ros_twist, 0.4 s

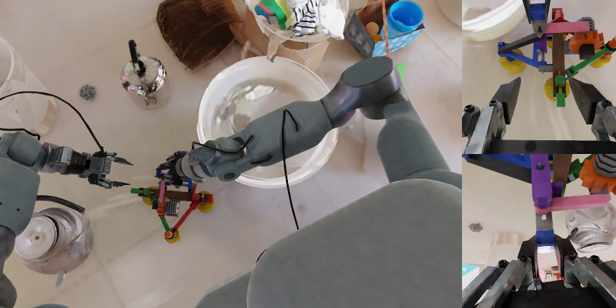R 431 154 252, 37 60 -71, -85 52 0, 20. L 468 235 242, -27 -60 -76, -86 49 -8, 58. Camera 110 68 1198, 28 -14 -95, -44 -90 0

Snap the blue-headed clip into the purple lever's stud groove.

right_twist: {linear: {x: 0.000, y: 0.000, z: 0.000}, angular: {x: 0.00, y: 0.00, z: 0.00}}
right_gripper: {position: 0.000}
left_twist: {linear: {x: -0.002, y: 0.004, z: -0.012}, angular: {x: 0.02, y: 0.00, z: 0.00}}
left_gripper: {position: 0.059}
